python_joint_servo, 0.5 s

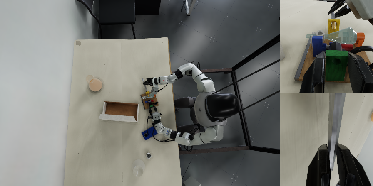R joints -21 -60 29 -8 -38 31 34, 346 -265 39, 77 -12 -63, 64 10 76, 10. L joints -46 15 -46 46 -36 -21 -40, 314 -85 38, 18 -98 -11, -98 -18 1, 24. Camera 417 89 1143, -2 -25 -97, -100 10 0
right.servo_j([-0.369, -1.042, 0.506, -0.140, -0.657, 0.539, 0.591])
right.gripper.move(0.010)
left.servo_j([-0.801, 0.261, -0.807, 0.803, -0.620, -0.373, -0.701])
left.gripper.move(0.024)

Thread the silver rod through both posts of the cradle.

right.servo_j([-0.365, -1.026, 0.529, -0.178, -0.682, 0.593, 0.597])
right.gripper.move(0.000)
left.gripper.move(0.012)
